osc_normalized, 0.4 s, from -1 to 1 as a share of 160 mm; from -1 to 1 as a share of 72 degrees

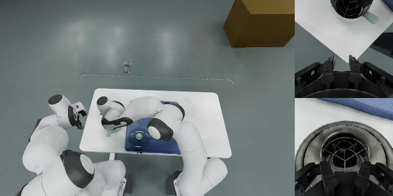R 406 303 42, 0 -1 -100, -97 -25 0, 56. L 308 475 209, 0 -1 -100, -77 -64 1, 34. Camera -80 12 1181, 53 2 -84, 3 -100 0

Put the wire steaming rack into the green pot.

[-0.002, 0.003, 0.007, 0.000, 0.000, 0.000, -0.63, 0.000, 0.000, 0.000, 0.000, 0.000, 0.000, 0.21]
